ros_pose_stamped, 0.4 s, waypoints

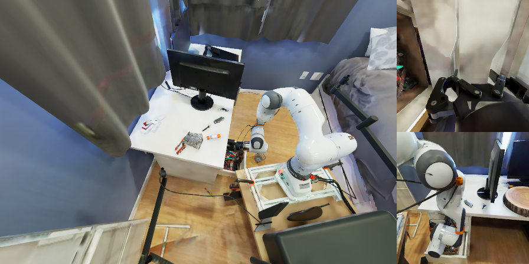R 376 292 -116, 39 89 -24, 8 23 97, 88. Camera -216 602 1046, 54 -10 -84, -18 -98 0
pose: {position: {x: 0.3761, y: 0.2924, z: -0.1160}, orientation: {x: 0.156, y: 0.772, z: 0.601, w: 0.133}}
gripper: {position: 0.0884}

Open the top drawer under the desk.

pose: {position: {x: 0.3643, y: 0.2724, z: -0.1321}, orientation: {x: 0.155, y: 0.779, z: 0.595, w: 0.121}}
